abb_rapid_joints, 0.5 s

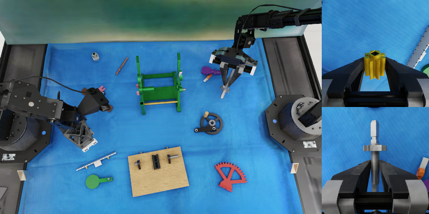R joints -55 14 33 -152 -71 50, 156 -251 51, -56 14 -82, 46 87 -17, 12. L joints -4 -14 52 -1 51 -42, -19 246 65, 0 -1 -100, -78 -63 1, 27. Camera -207 3 771, 36 -1 -93, -3 -100 0
T_ROB_R: MoveAbsJ [-54.8,13.7,33.3,-152.0,-70.6,49.9], vmax, fine, tool0;
T_ROB_R: g_MoveTo 12.1;
T_ROB_L: MoveAbsJ [-3.7,-14.1,51.7,-1.1,51.4,-42.1], vmax, fine, tool0;
T_ROB_L: g_MoveTo 27.0;

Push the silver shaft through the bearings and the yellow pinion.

T_ROB_R: MoveAbsJ [-54.5,17.8,33.7,-152.3,-69.2,51.1], vmax, fine, tool0;
T_ROB_R: g_MoveTo 0.0;
T_ROB_L: g_MoveTo 15.3;
